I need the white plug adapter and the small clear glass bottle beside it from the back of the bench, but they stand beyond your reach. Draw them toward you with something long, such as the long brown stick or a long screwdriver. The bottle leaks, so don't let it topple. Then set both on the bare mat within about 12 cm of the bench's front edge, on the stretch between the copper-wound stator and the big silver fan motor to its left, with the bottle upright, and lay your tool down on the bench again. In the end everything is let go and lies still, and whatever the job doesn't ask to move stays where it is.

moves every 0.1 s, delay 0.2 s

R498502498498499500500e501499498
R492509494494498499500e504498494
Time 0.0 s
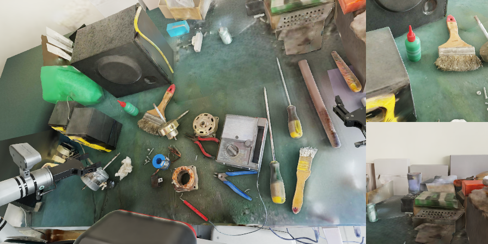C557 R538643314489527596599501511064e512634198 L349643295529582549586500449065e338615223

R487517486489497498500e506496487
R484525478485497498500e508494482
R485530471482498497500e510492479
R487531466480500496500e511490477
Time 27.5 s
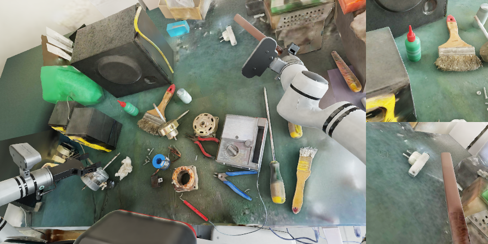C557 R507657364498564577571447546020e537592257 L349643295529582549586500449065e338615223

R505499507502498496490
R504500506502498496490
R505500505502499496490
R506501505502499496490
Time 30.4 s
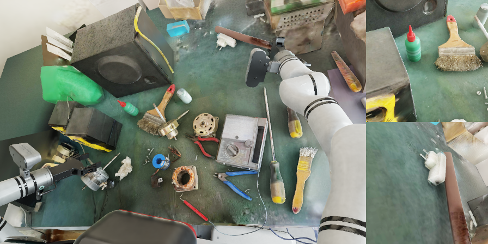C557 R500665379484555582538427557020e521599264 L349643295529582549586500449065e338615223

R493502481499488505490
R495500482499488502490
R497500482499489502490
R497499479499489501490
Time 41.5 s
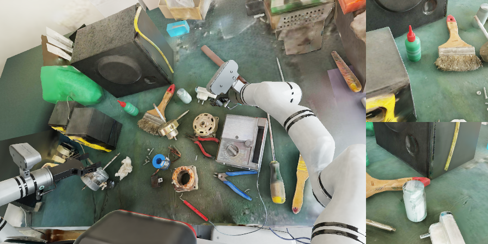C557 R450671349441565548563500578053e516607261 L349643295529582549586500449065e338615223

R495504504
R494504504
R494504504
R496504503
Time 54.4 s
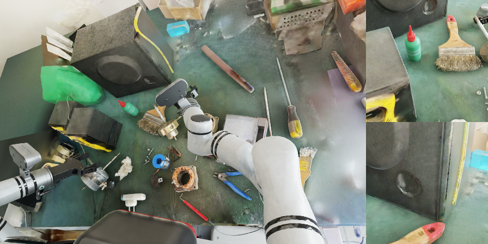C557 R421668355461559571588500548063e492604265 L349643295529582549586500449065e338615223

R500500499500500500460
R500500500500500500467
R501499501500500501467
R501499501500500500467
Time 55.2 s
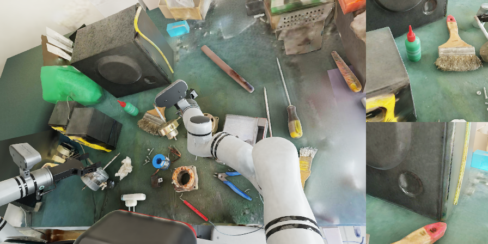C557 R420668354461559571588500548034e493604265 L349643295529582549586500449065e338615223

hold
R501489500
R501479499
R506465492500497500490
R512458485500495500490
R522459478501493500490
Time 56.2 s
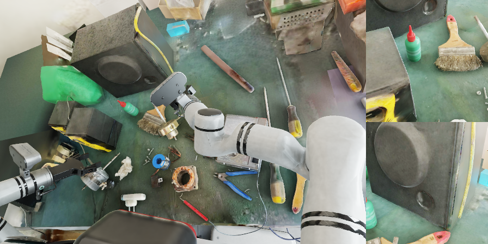C557 R427647343452559565580500559034e513594268 L349643295529582549586500449065e338615223

R504496499
R501501499
hold
hold
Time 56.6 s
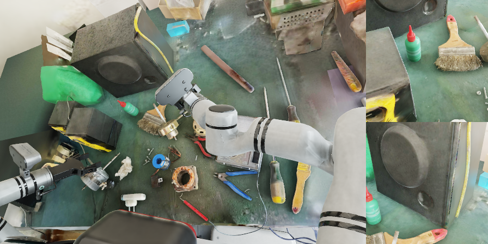C557 R431643340450559564579500562034e520589268 L349643295529582549586500449065e338615223

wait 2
R484501487500494500490e497498502
R446507451501478499490e490496505
R409513401501459498490e480494509
R399518358500449500490e473493511
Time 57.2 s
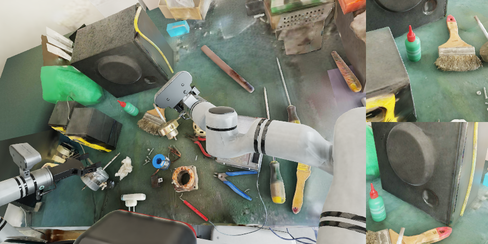C557 R426644335446559560574499567034e520589268 L349643295529582549586500449065e338615223

R441511406499469501490e482495507
R460511404499470501490e482496505
R469512392498467501490e481495505
R476509397496472501490e483496504
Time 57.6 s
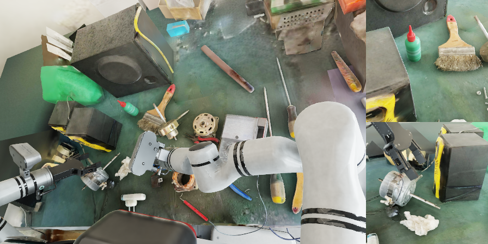C557 R398650292423559524528497596034e512586271 L349643295529582549586500449065e338615223

R492502460498489501490e492498502
R498500493
hold
hold
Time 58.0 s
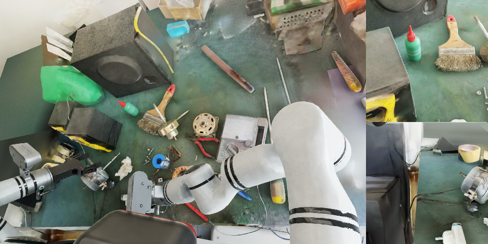C557 R392653262419559499499500600034e507585272 L349643295529582549586500449065e338615223

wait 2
R500510500
R500519500
R500523499
R498518498
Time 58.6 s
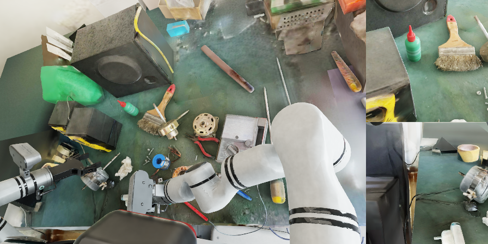C557 R392655263419559499499500600034e507586272 L349643295529582549586500449065e338615223

R499515498
R499510498
R499508498
R498507498e501512496
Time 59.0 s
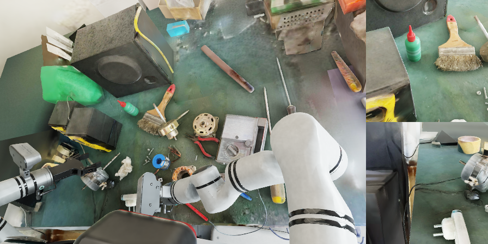C557 R392663263419559499499500600034e507592270 L349643295529582549586500449065e338615223

R499508498
R499507499
R499507499
R499508499
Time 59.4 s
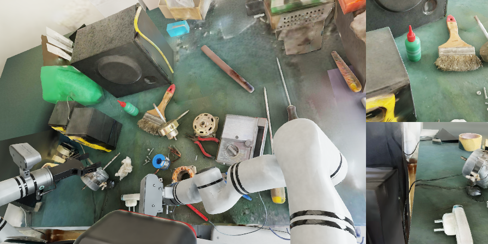C557 R392666263419559499499500600034e507595269 L349643295529582549586500449065e338615223

R499505498
R499501498
hold
hold
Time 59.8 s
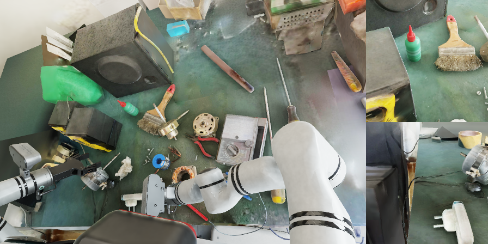C557 R392668263419559499499500600033e506597268 L349643295529582549586500449065e338615223

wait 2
R500500499500500500518
R500500499500500500518
R500500499500500500516
hold
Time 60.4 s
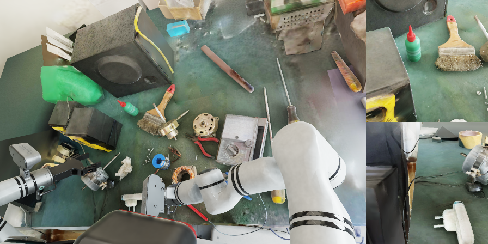C557 R392668263419559499499500600040e507597268 L349643295529582549586500449065e338615223

hold
hold
hold
R507491500500500500514
R514483500500500500514
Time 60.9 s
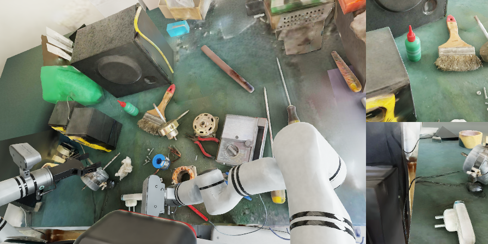C557 R392668263419559499499500600050e507597268 L349643295529582549586500449065e338615223

R525472503500501500509
R533466504
R530469504
R524476505
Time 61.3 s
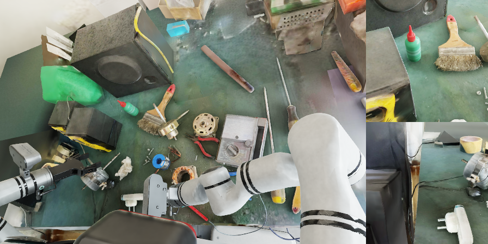C557 R398659261419558498498501600063e513591269 L349643295529582549586500449065e338615223

R513488504
R505496504
R502500502
hold
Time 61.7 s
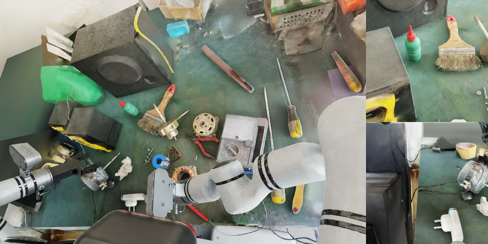C557 R406651262419558499499500600063e521582269 L349643295529582549586500449065e338615223

hold
hold
hold
hold
hold
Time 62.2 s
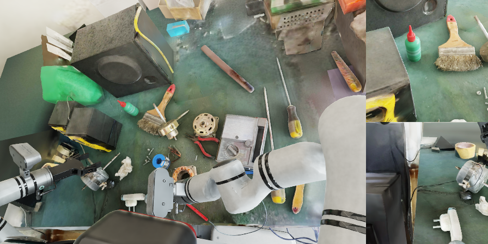C557 R406651263419558499499500600063e521582269 L349643295529582549586500449065e338615223

hold
hold
hold
hold
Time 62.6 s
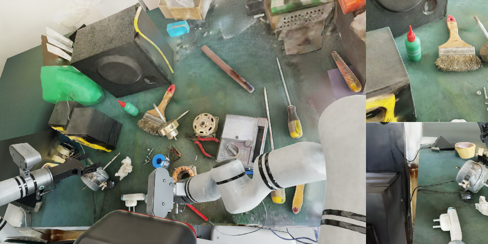C557 R406651263419559499499500600063e521582269 L349643295529582549586500449065e338615223

hold
hold
hold
hold
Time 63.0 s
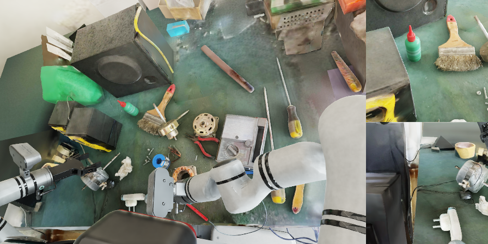C557 R406651263419559499499500600063e521582269 L349643295529582549586500449065e338615223

done
